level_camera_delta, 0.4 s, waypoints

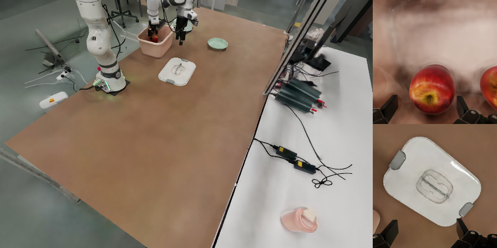R -13 643 1199, -12 99 -11, 32 -7 -95, 88. L -245 799 1563, -9 98 19, -44 13 -89, 88. Camera 868, 5 80 59, 100 -6 0

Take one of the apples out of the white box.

R500500500500500500500 L500538498496501499500
